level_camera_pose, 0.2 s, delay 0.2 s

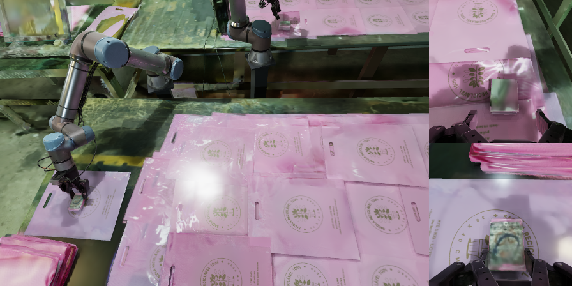R -744 1033 449, -3 90 -42, -100 0 8, 57. L 340 963 1673, 41 91 -11, -23 -1 -97, 87. Camera 1051, -9 82 56, 99 10 0
R314758362497590458400500508057 L585741668541591489477499403087

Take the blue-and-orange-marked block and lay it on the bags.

R314760363497591458400500508016
